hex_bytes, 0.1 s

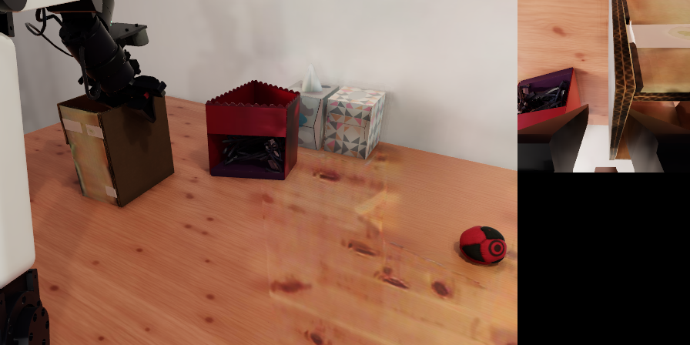R -200 246 669, 25 85 45, -89 1 46, 31. Camera 394, 0 47 88, 100 0 0

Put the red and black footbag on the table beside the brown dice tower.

8047FE7E0800800800993
